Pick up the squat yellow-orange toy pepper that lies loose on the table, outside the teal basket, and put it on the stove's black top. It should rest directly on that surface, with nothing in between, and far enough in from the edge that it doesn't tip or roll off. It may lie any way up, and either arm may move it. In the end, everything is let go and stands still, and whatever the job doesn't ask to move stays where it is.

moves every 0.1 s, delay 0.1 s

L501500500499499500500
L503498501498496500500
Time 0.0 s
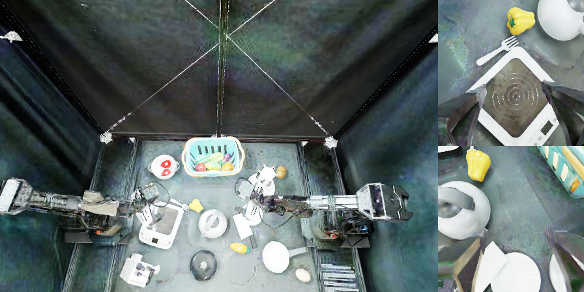C563 R523749318437573526543505590068 L445754310555582517552482416068

L505496501495492501500
L510493502493487502500
L515489504490481502500
L518488506489477502500
L519489507487474503500
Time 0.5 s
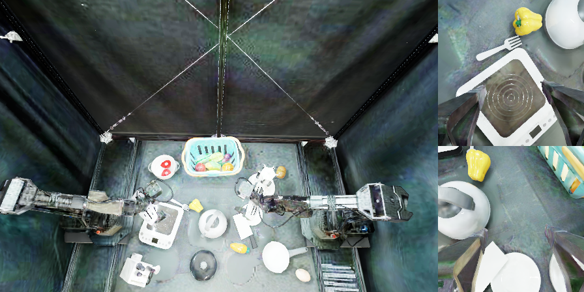C563 R523749318437573526543505590068 L447754310548586518567477429068

L522489507487470503500
L523490507486467503500
L525491507486466503500
L527492508486464504500
L527494509486462505500
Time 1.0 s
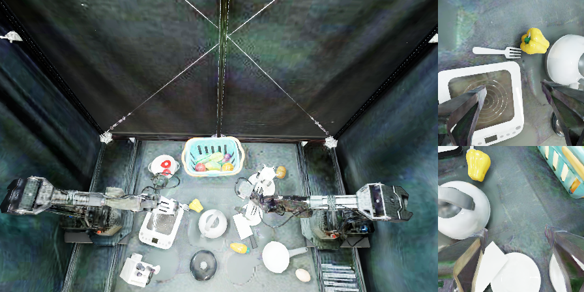C563 R523749318437573526543505590068 L455752312533593519593472474068

L528495509487462505500
L527497509488462505500
L527498509490463505500
L526500509491463505500
L525501509492465505500
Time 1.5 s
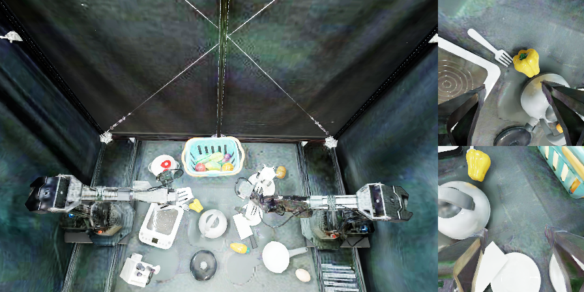C563 R523749318437573526543505590068 L465754314513598515592483535068

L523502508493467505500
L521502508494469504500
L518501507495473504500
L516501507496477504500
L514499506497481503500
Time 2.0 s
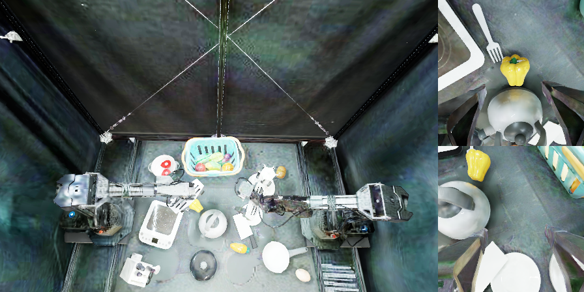C563 R523749318437573526543505590068 L474757316498600508566496575068

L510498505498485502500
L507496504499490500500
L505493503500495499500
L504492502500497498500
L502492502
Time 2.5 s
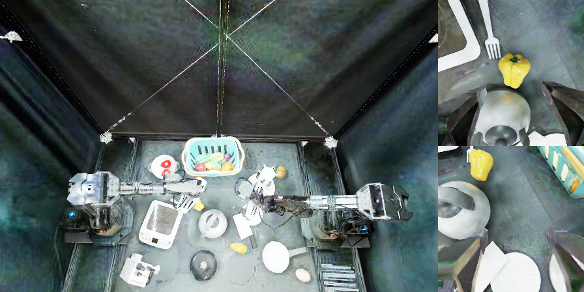C563 R523749318437573526543505590068 L477759317492600505554500584068

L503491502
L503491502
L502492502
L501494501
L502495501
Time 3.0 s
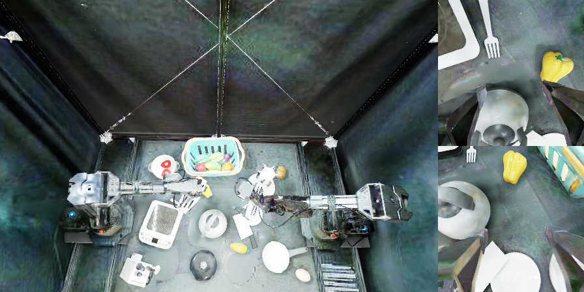C563 R523749318437573526543505590068 L477759317493600505553500585068

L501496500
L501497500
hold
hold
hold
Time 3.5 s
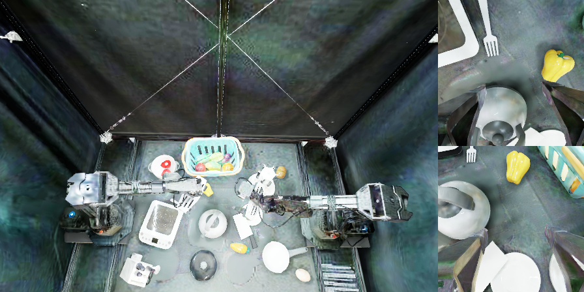C563 R523749318437573526543505590068 L477757317494600505552499585068

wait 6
L502501504503505502500
L505502508507510505500
L508503510510514507500
L509506509512516508500
L509507508512518509500
L510507508512518509500
